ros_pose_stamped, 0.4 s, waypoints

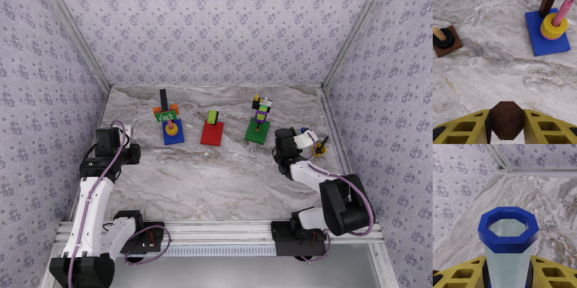R 358 -324 128, 79 -49 -38, -62 -57 -54, 27. L 250 310 199, 64 1 -77, 2 -100 0, 24. Camera -169 -1 957, 50 0 -86, 0 -100 -1
right_pose: {position: {x: 0.3582, y: -0.3239, z: 0.1279}, orientation: {x: -0.691, y: 0.462, z: -0.556, w: 0.019}}
right_gripper: {position: 0.0268}
left_pose: {position: {x: 0.2498, y: 0.3104, z: 0.1993}, orientation: {x: -0.940, y: -0.011, z: -0.342, w: 0.003}}
left_gripper: {position: 0.0241}

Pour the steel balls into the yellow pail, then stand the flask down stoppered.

right_pose: {position: {x: 0.3129, y: -0.2833, z: 0.1251}, orientation: {x: -0.778, y: 0.339, z: -0.528, w: 0.032}}
right_gripper: {position: 0.0141}
left_pose: {position: {x: 0.2497, y: 0.3103, z: 0.1993}, orientation: {x: -0.941, y: -0.011, z: -0.339, w: 0.002}}
left_gripper: {position: 0.0126}
